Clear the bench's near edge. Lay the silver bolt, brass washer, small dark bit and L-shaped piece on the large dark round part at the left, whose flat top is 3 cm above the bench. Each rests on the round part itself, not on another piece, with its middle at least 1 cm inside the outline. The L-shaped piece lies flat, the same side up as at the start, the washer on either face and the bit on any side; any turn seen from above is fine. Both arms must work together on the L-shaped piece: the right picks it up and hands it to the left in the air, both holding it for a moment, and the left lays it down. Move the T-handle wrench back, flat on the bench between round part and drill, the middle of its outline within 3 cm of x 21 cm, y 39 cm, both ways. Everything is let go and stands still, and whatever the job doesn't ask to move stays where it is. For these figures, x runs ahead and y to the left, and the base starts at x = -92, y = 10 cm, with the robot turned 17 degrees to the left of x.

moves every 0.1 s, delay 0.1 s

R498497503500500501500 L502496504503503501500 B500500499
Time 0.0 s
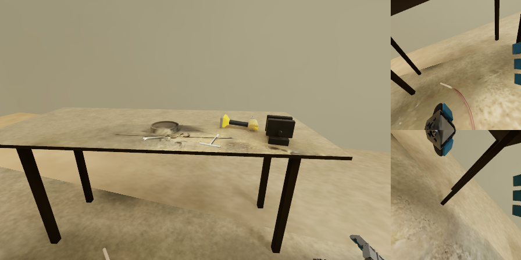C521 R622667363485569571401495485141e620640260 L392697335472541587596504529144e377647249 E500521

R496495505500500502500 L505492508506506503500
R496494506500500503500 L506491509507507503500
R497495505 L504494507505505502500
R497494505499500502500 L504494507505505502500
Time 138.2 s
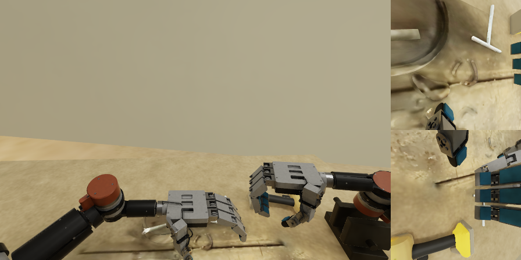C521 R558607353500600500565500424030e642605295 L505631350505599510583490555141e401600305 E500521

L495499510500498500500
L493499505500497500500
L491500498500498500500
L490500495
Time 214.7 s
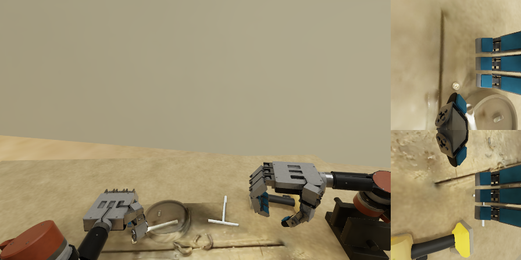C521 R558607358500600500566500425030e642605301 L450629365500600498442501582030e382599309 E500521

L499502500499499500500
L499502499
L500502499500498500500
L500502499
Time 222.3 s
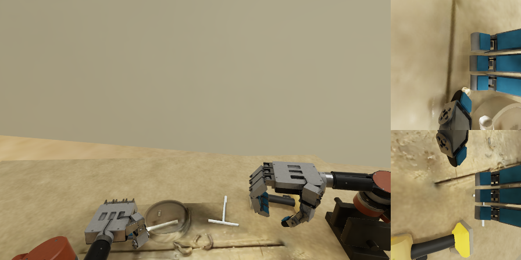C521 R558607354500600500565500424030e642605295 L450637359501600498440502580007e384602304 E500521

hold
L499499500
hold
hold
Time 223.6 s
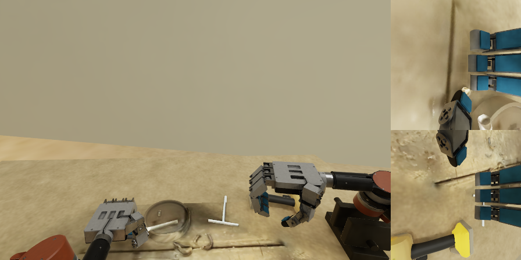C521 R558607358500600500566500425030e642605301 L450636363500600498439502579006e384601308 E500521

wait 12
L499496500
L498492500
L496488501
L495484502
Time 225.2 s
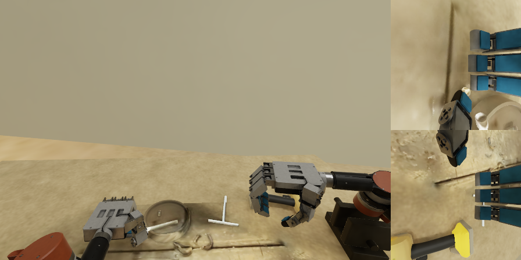C521 R558607358500600500566500425030e642605301 L449634363500600498439502579006e383599309 E500521

L496482512500502500500
L497482522500504500500
L499489520500503500500
L502496515500503500500
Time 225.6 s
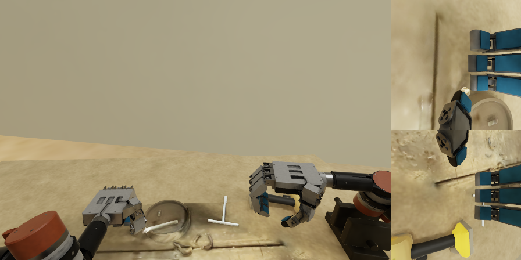C521 R558607358500600500566500425030e642605301 L448627369500600497442502582006e380595311 E500521

L504499513500504500500
L503500513500504500500
L503500513500503500500e496507497
L503499513500503500500e498508497
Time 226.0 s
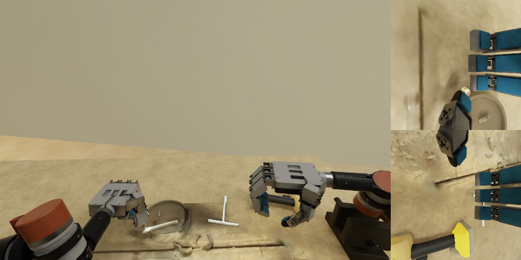C521 R558607358500600500566500425030e642605301 L450626374500600497447502585006e378594311 E500521

L502500507
L504500505500502500500
L508501505500503500500
L508500505500503500500
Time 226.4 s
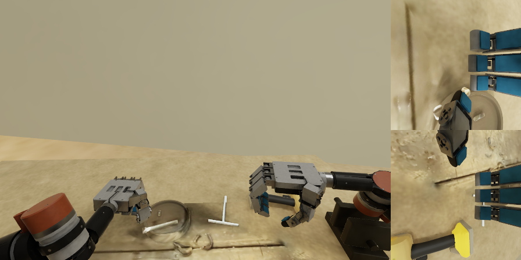C521 R558607358500600500566500425030e642605301 L452627378500600497451502587006e378596310 E500521

L507500505e503508497
L506500505500502500500e503509497
L506501503499503499500
L505500504
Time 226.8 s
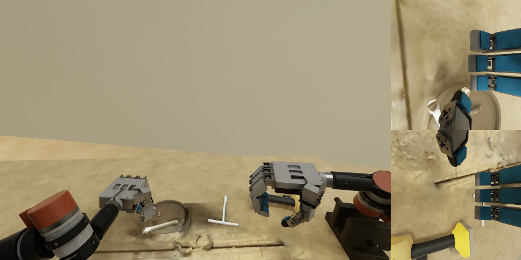C521 R558607358500600500566500425030e642605301 L455627380500600497454502589006e379597310 E500521

L505500504500501500500
L505500503
L504499502500502500500e502507497
L503499502e501508497
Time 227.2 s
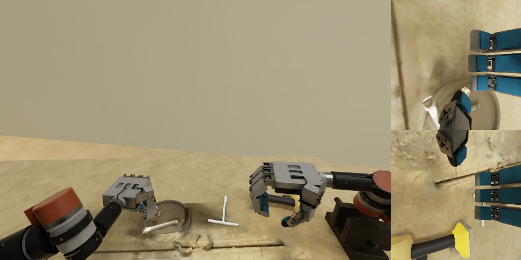C521 R558607358500600500566500425030e642605301 L457627381500600497456503590006e380597310 E500521

L501501501
L502501501
L503501501500501500500
L503501501
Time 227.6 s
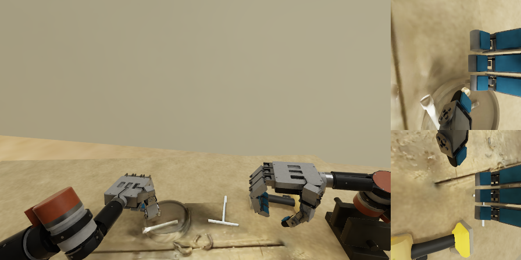C521 R558607358500600500566500425030e642605301 L458627382500600497457503590006e381599309 E500521

L502501501500501500500
L503501500e501506497
L502501500e502507497
L503501500500501499500
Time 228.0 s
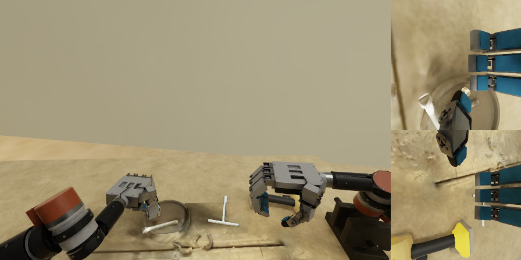C521 R558607358500600500566500425030e642605301 L459627382500600497458503591006e381600309 E500521

L502500500
L501501501
L502501501500501500500
L503501500
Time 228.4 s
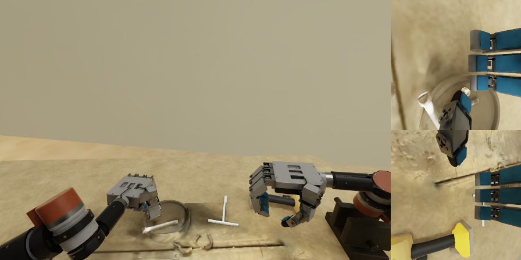C521 R558607358500600500566500425030e642605301 L460628382500600497459503591006e382601308 E500521

hold
L501501500
L500502500
hold
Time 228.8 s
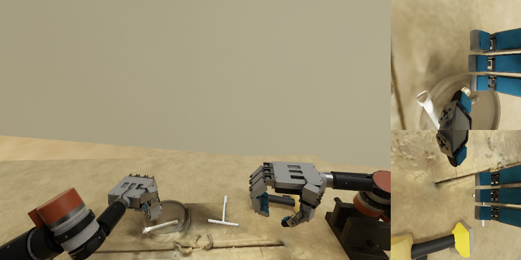C521 R558607358500600500566500425030e642605301 L460628383500600497460503591006e382601308 E500521

hold
hold
hold
hold
L500501500
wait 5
L500501500
hold
hold
hold
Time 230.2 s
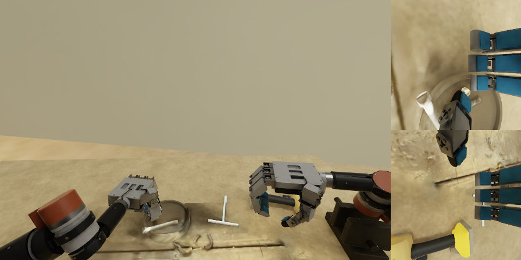C521 R558607358500600500566500425030e642605301 L460629383500600497460503591006e382602308 E500521

hold
hold
L500501500
L500502500
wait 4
L500499500
L500498500
hold
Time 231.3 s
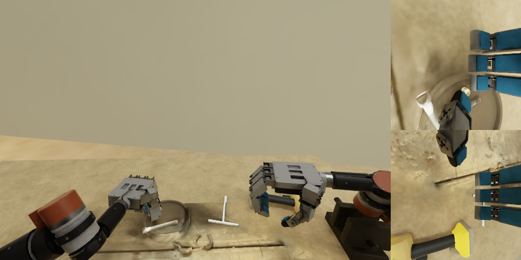C521 R558607358500600500566500425030e642605301 L460629383500600497460503591006e382602308 E500521

hold
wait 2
L500499500500501500512
L500499500500501500512
L500498500500500500505
